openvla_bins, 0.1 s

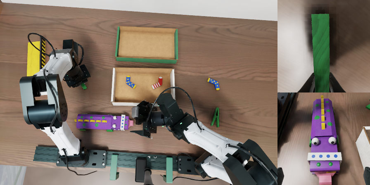R -19 112 830, -86 12 49, 6 -94 34, 90. L -265 -45 954, -1 33 95, 86 -47 17, 15. Camera 925, 1 -31 -95

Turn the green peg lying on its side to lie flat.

128 128 128 128 128 128 254 128 128 125 128 129 128 0
